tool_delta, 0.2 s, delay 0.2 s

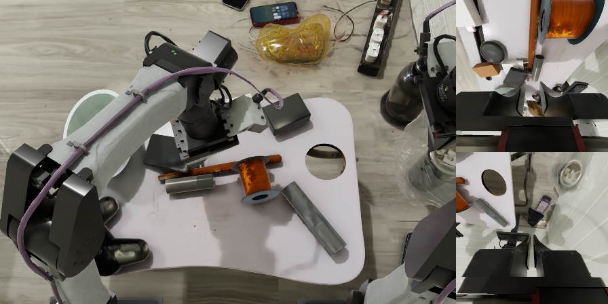R 300 640 274, 0 100 7, 99 0 10, 6. L -96 731 296, 13 99 -6, 26 -9 -96, 33. Camera 833, -4 92 38, 100 5 0

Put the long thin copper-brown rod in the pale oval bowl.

R500500500500500500500 L519493509501509514499
